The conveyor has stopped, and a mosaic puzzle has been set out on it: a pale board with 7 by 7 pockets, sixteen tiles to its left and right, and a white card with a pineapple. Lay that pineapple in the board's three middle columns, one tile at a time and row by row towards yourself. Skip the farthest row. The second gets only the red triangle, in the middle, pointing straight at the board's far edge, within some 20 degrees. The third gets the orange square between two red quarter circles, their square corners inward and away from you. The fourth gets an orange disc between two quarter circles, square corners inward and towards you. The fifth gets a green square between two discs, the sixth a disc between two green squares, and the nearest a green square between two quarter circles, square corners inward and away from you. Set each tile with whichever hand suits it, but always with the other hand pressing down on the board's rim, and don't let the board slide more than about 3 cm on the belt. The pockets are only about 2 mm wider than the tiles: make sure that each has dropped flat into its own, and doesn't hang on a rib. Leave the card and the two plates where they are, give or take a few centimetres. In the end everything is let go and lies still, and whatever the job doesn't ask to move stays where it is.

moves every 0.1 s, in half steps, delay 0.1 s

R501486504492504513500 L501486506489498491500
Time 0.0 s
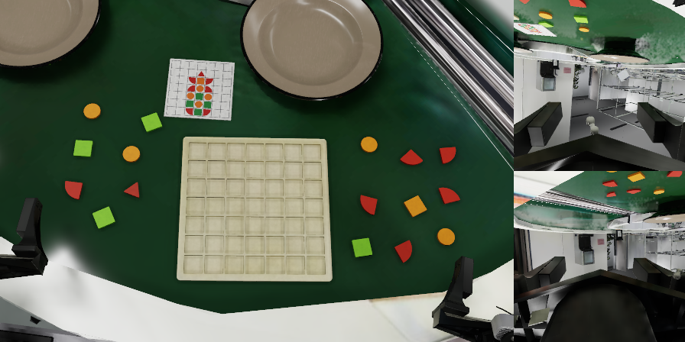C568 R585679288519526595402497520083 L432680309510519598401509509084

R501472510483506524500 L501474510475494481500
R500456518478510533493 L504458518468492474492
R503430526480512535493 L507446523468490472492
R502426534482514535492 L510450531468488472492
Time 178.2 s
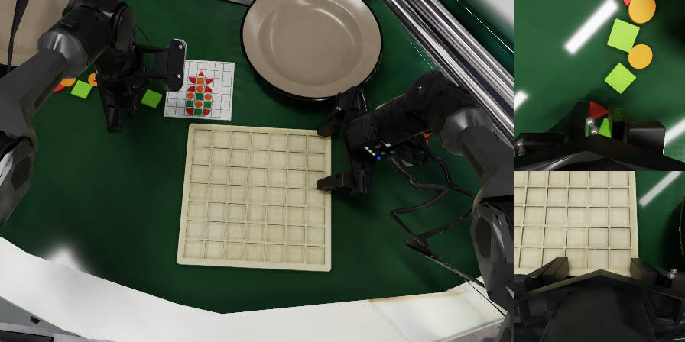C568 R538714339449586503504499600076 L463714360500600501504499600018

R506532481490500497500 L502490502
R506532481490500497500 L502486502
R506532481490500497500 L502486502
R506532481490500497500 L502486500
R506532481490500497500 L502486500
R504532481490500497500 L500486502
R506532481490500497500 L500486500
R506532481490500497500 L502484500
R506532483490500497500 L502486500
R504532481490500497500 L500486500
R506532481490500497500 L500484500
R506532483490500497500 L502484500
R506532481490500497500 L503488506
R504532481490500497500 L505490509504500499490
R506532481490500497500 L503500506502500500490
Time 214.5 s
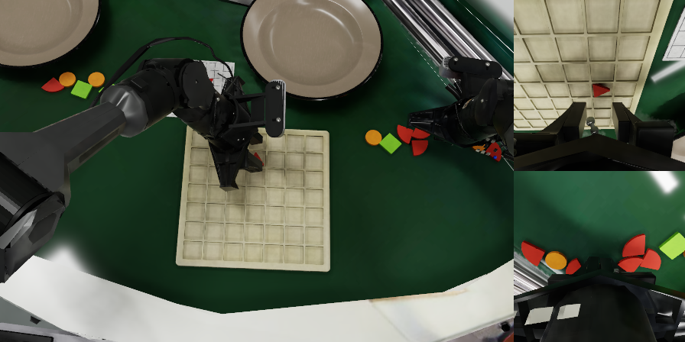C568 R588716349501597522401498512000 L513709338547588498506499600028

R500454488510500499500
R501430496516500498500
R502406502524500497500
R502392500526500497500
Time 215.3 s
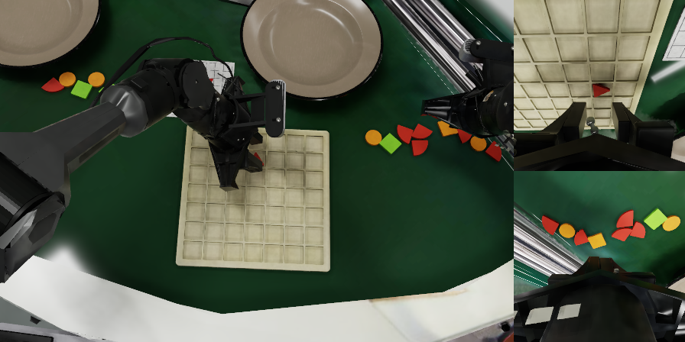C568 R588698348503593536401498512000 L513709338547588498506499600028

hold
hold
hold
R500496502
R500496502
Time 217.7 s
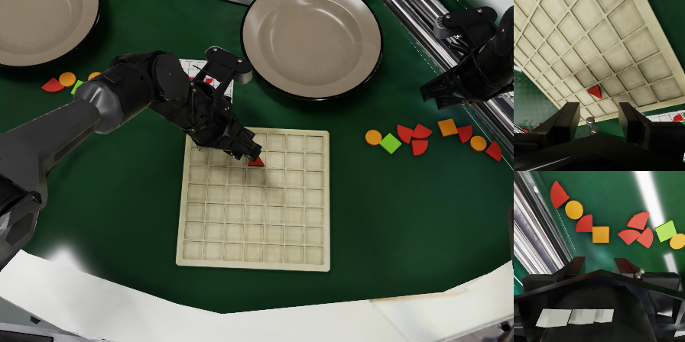C568 R588701357500599511403502476034 L507705339550587501430540559042

R497496492 L481506492472456500505
R497496494 L481506496472456500500
R497496496 L481506496472456500500
L479508497472456500505
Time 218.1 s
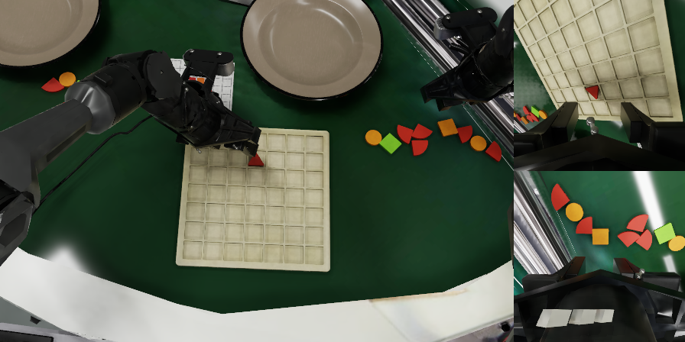C568 R588701356500600509403502476034 L505705339551586501419547534047

L479508495471456498505
L481510494471456498500
L481510496471456498500
L481510496470456500505
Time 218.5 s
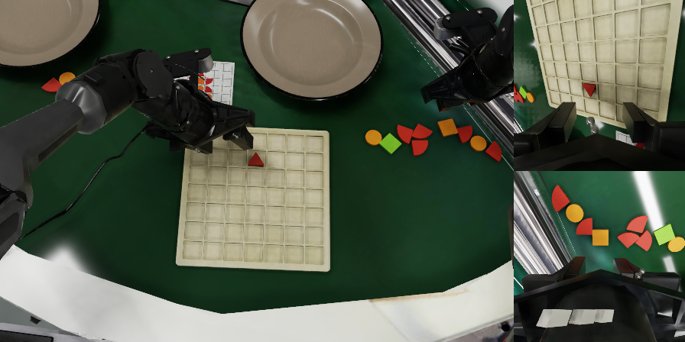C568 R588701356500600509403502476034 L503705339551586502414551506051

L481510496470456500505
L481510494470456500500
L479510493470458500500
L479510493469458498500
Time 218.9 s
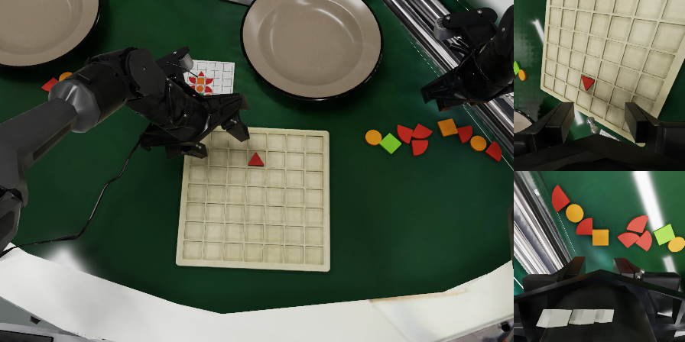C568 R588701356500600509403502476034 L501705340552586503417551478056

L481512492469456498500
L481512490467456498507
L481514490468456500507
L481514492468456500505
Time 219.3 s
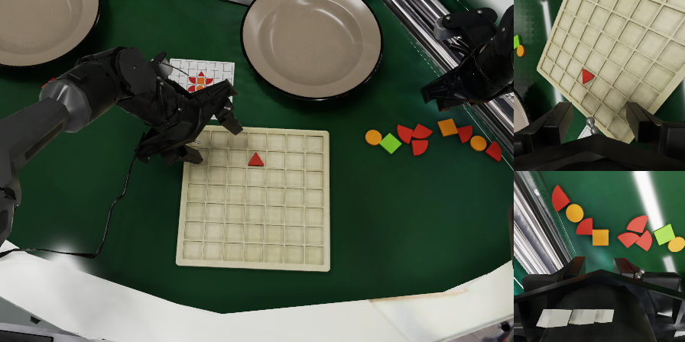C568 R588701356500600509403502476034 L499704340552585503426547451061

L481514490467456498500
L481514490467456498500
L481514492467456498500
L483514492467456498505
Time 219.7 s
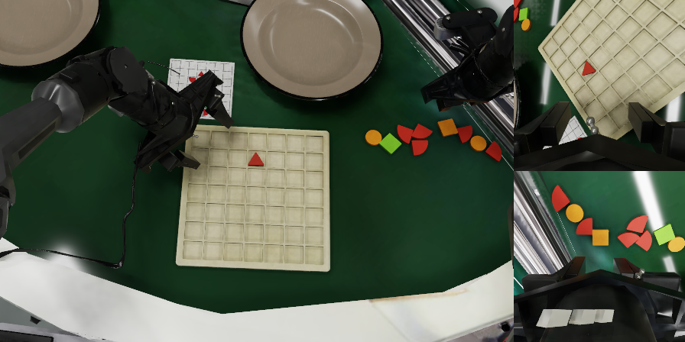C568 R588701356500600509403502476034 L497705340552585504442539429064

L481514490467456498505
L481516490466456499505
L481516490466456499500
L483516490466456499500
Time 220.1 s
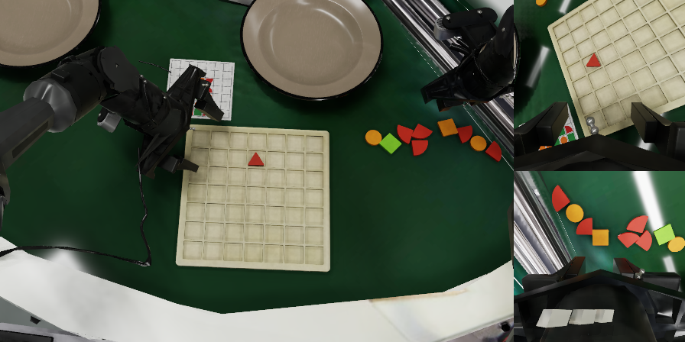C568 R588701356500600509403502476034 L494705341553585504462528412071

L482516488466458499500
L482516486466458499505
L482516486466456499505
L486522488472470502500
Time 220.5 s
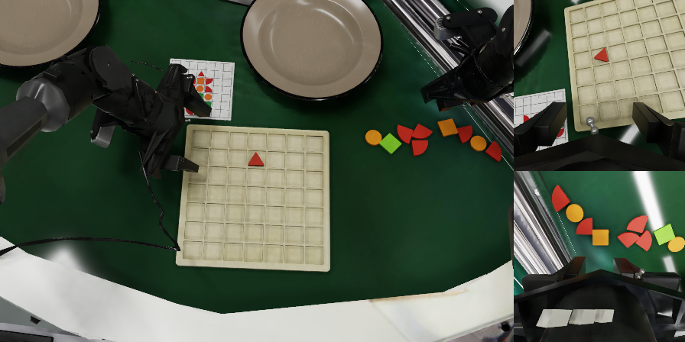C568 R588701356500600509403502476034 L492705342553585505486515402075

L490528487478484503500
L492532487484494502500
L494536487484498504500
L494536487486500504500
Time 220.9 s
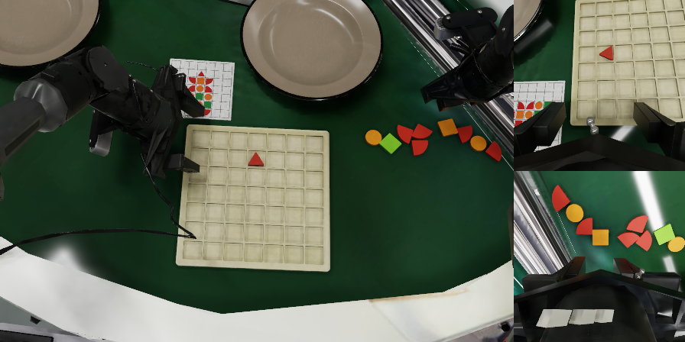C568 R588701356500600509403502476034 L491706342552585505496509400076

L494530487488500504500
L494524487490500503500
L496520486490500501500
L496520486490500501500
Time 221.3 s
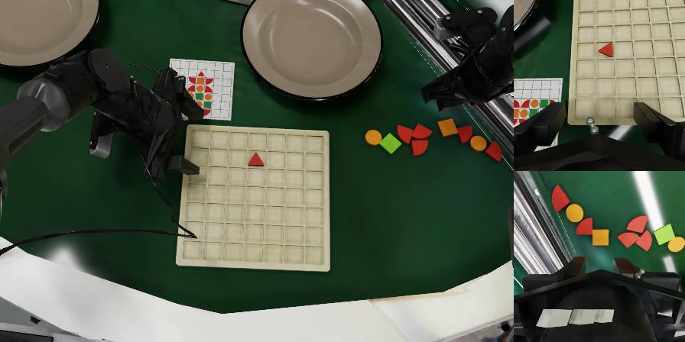C568 R588701356500600509403502476034 L491708342552585504496507400076

L496520486490500503500
L494520487490500503500
L494520487490500503500
L496520484490502503500
L496520486490502503500
L494520487490502503500
L494520485490502503500
L494520485490502503500
L496520484490502503500
L494520485490502503500
L494520485490502503500
L496522484490502503500
L496520484490502503500
L494520485490502503500
L494522485490502503500
L494522485490502503500
L494520485490502503500
L494520485490502503500
L496520484490502503500
L496520484490502503500
L494520485490502503500
L494520487490502503500
L496522484490502503500
L494520485490502503500
L494520485490502503500
L496520484490502503500
R500518500496500501500 L494532485488500504500
R500534500492500501500 L492542483486500504500
R500550500490500501500 L492552483485500506500
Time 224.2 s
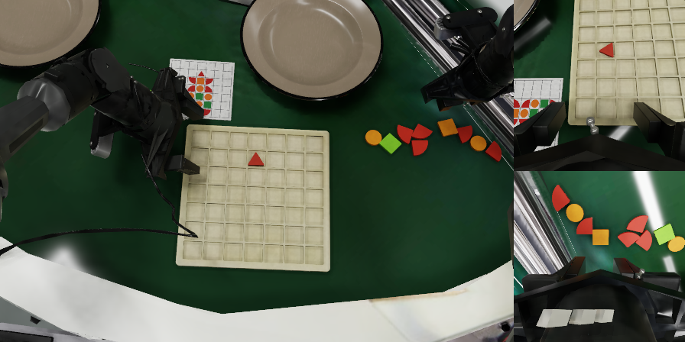C568 R588701356500600509403502476034 L491709342552585504497507400076

R500562498486500502500 L489554481483500506500
R500564498486500502500 L489544481485500506500
R500560498488500502500 L492532483488500504500
R500544498492500501500 L494524483490500503500
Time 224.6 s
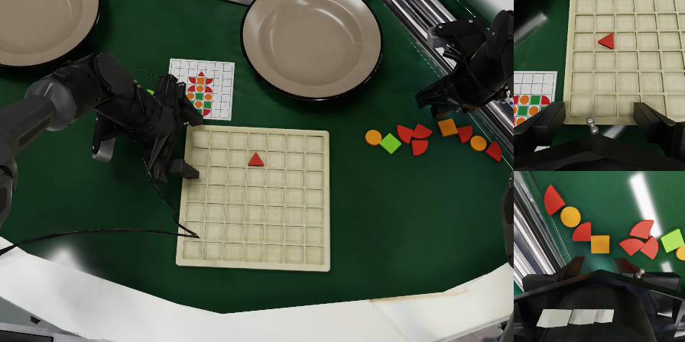C568 R589709356499600503403500476034 L491713342550586502497504400076

R500534500494500501500 L491528479488502504500
R500530500494500501500 L491532475484502504500
R500530498494500501500 L490536473482502504500
R497532496494500501500 L490538471482502504500
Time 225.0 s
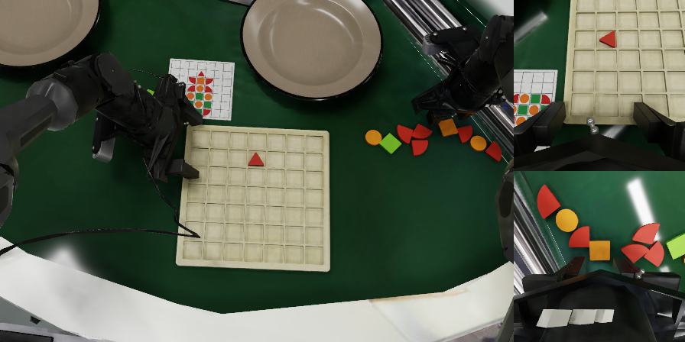C568 R589714356499600500403499476034 L491714342550587502497504400076

R497528494494500501500 L492534471484502504500
R499524494 L492532471484502504500
R499520492496500501478 L490532471484502504500
R499518492496500501478 L490534471484502504500
